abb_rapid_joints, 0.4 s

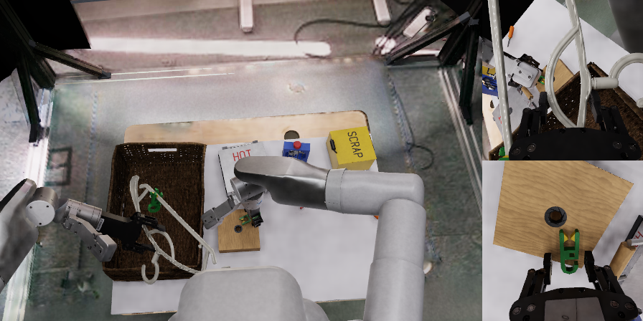R joints 78 20 -106 -90 11 46 59, 369 -35 63, 0 1 -100, 93 38 0, 38. L joints -90 79 114 -98 -37 -52 -64, 280 201 236, -21 -83 -51, -70 49 -51, 48. Camera 14 -5 1238, 41 -1 -91, -7 -100 -2
T_ROB_R: MoveAbsJ [77.5,19.6,-106.1,-89.5,10.9,46.2,58.9], vmax, fine, tool0;
T_ROB_R: g_MoveTo 38.2;
T_ROB_L: MoveAbsJ [-90.0,78.8,114.3,-98.2,-36.9,-52.0,-63.7], vmax, fine, tool0;
T_ROB_L: g_MoveTo 48.1;

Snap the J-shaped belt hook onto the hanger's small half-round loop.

T_ROB_R: MoveAbsJ [74.1,30.6,-99.5,-89.4,17.1,29.7,57.3], vmax, fine, tool0;
T_ROB_R: g_MoveTo 37.9;
T_ROB_L: g_MoveTo 8.9;
